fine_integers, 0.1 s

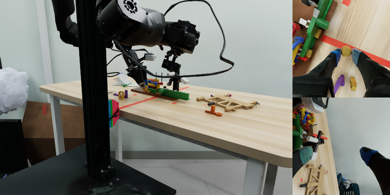R 266 -141 215, 77 62 -14, 31 -17 94, 93. L 255 -4 63, 16 -45 -88, -93 -37 2, 22. Camera -400 -547 230, 75 61 -25, 63 -77 0
26570,-14129,21507,12253,17409,17842,9318,25506,-351,6253,23112,-15668,5720,2188

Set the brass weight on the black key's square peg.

25811,-14725,21985,12334,17260,17448,9394,26562,-929,9390,23262,-15546,6197,0
